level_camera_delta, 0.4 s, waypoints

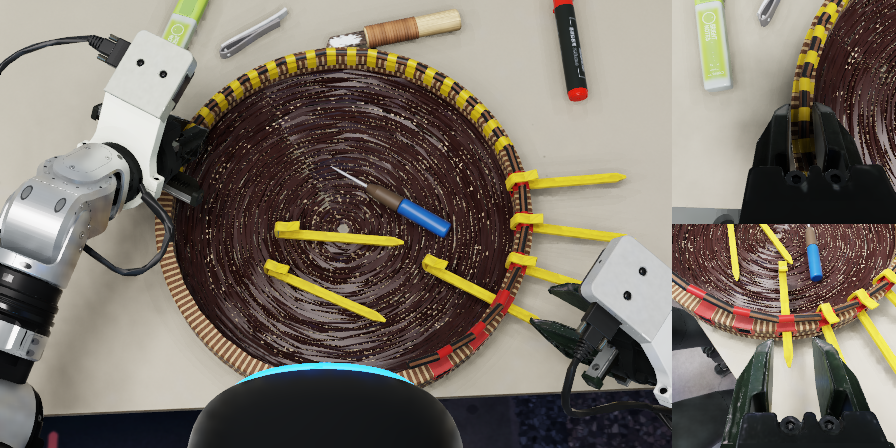R 162 780 229, -68 56 47, 56 0 83, 25. L -133 818 403, 36 67 65, 88 -1 -48, 14. Camera 864, -1 93 36, 100 1 0

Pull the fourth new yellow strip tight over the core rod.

R511507493500496500501 L500500500500500500486
